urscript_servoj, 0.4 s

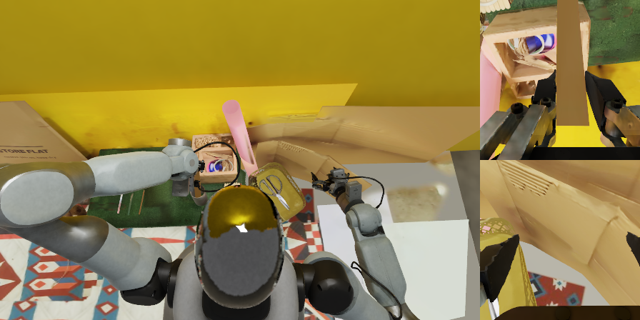R joints -101 43 56 126 47 -35 -6, 416 -335 148, 77 21 -60, 27 -96 1, 92. L joints 77 67 -52 -134 -2 -13 31, 365 160 269, 33 -1 -94, 5 100 1, 25. Camera -2 6 1232, 38 0 -92, 3 -100 2
servoj([-1.7671, 0.7452, 0.9758, 2.2077, 0.8198, -0.6147, -0.1026]) # right
rq_move(0) # right
servoj([1.3374, 1.1691, -0.9025, -2.3353, -0.0415, -0.2212, 0.5435]) # left
rq_move(187) # left

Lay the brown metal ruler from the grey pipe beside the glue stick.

servoj([1.1504, 1.1463, -0.9318, -2.2368, -0.1662, -0.4675, 0.6208]) # left
rq_move(255) # left
